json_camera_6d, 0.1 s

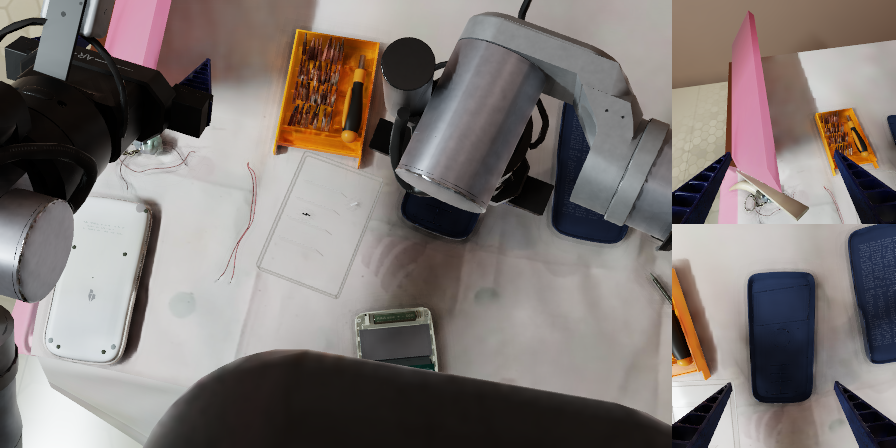R 119 -47 836, 10 3 99, 92 38 -11, 103. L -164 -154 733, 26 -59 77, 95 30 -8, 103. Camera 852, 0 -27 -96
{"right": {"position": [0.119, -0.047, 0.836], "rotation": [0.377, -0.926, -0.006, 0.921, 0.375, -0.106], "gripper": 0.103}, "left": {"position": [-0.164, -0.154, 0.733], "rotation": [0.183, -0.750, -0.636, 0.949, 0.303, -0.084], "gripper": 0.103}}

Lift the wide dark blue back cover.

{"right": {"position": [0.120, -0.048, 0.840], "rotation": [0.377, -0.926, -0.006, 0.921, 0.375, -0.106], "gripper": 0.094}, "left": {"position": [-0.164, -0.154, 0.733], "rotation": [0.183, -0.750, -0.636, 0.949, 0.303, -0.084], "gripper": 0.103}}
